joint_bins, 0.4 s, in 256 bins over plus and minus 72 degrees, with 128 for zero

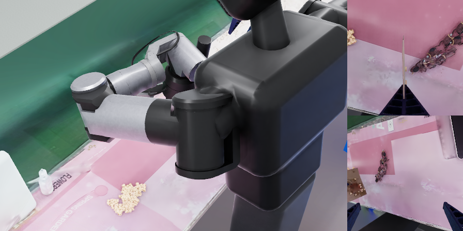R joints -9 -83 -6 -93 -117 82 -84, 333 -342 252, 20 57 -80, 0 -81 -58, 103. L joints -76 32 -70 -118 65 98 -37, 266 20 138, 16 7 -98, 43 -90 1, 1. Camera -409 705 1162, 49 -51 -71, -72 -70 0

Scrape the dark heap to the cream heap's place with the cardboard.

128 128 128 128 128 128 128 255 133 126 119 124 122 127 92 0
